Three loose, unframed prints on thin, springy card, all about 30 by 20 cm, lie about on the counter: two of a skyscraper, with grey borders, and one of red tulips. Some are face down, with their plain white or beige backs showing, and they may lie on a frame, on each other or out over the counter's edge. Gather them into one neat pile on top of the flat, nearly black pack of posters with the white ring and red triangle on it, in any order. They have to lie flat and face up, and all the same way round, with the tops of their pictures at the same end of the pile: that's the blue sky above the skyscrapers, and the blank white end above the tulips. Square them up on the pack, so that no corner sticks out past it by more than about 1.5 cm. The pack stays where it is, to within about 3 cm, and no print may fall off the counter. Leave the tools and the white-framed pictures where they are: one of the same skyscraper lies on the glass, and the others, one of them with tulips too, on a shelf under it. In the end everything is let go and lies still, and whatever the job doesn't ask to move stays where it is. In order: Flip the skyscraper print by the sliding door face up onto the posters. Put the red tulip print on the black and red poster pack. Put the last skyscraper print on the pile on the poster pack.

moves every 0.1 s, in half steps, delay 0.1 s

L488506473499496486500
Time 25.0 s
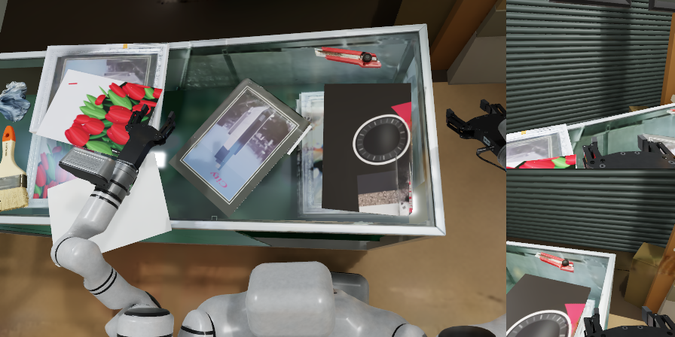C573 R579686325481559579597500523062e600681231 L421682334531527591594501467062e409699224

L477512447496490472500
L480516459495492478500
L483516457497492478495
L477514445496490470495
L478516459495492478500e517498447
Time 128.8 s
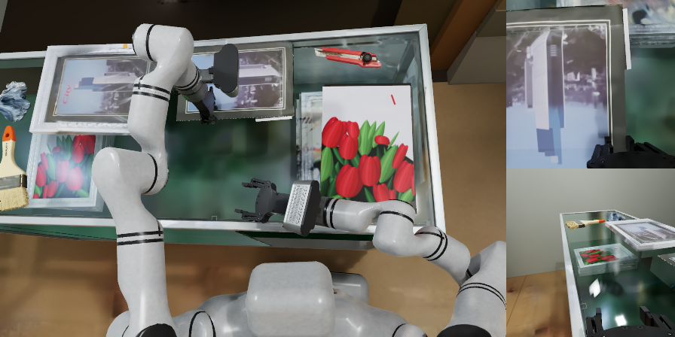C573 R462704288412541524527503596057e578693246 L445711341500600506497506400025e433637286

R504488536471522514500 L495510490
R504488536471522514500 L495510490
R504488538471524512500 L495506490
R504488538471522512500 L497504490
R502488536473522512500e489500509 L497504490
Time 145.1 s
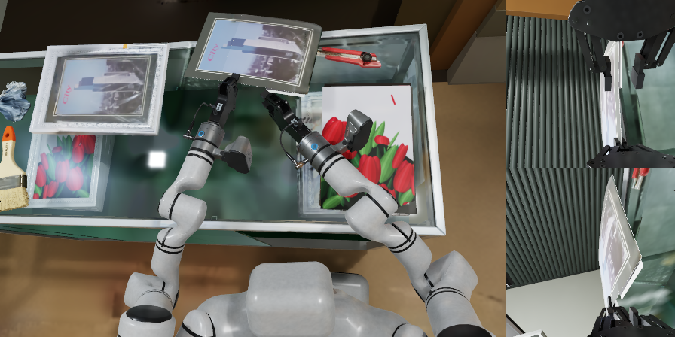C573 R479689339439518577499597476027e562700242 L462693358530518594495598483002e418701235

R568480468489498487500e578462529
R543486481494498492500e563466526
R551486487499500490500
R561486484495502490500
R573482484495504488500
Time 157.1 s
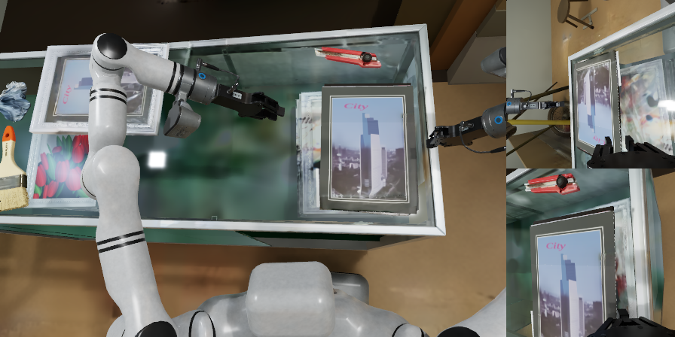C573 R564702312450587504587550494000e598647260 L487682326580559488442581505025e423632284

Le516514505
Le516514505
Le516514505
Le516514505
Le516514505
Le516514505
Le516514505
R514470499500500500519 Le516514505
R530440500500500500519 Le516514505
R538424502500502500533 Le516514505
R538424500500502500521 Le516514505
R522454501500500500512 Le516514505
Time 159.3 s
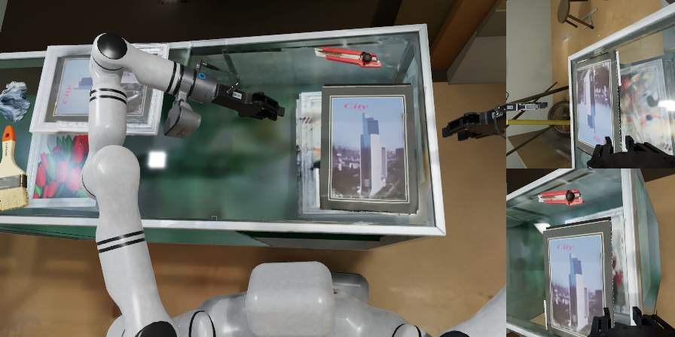C573 R571687312450586503586550494036e594632264 L487682326580559488442581505025e423632284

Re506506494 Le516514505
Re506506494 Le516514505
Re506506494 Le516514505
Re506506494 Le516514505
Re506506494 Le516514505
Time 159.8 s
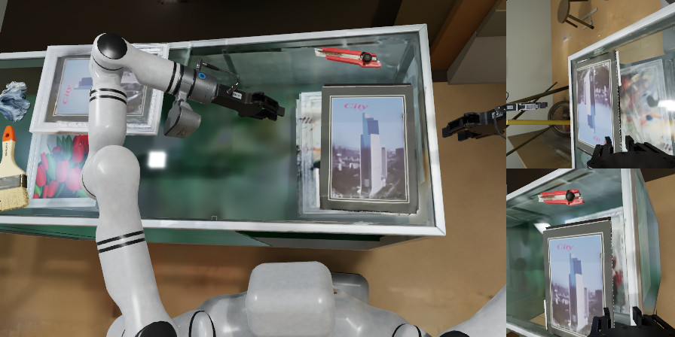C573 R571687312450586503586550494036e594632264 L487682326580559488442581505025e423632284

Re506506494 Le516514505
Re506506494 Le516514505
Re508506494 Le516514505
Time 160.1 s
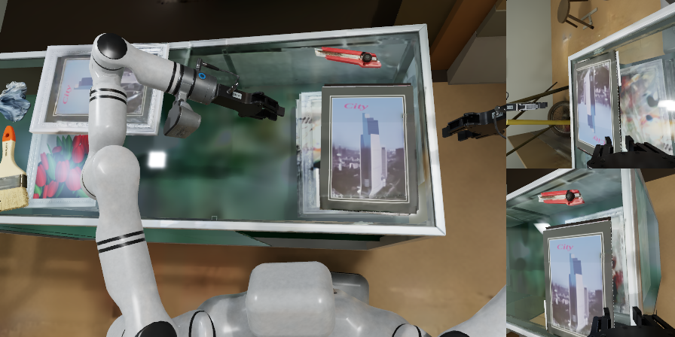C573 R571687312450586503586550494036e594632264 L487682326580559488442581505025e423632284

done
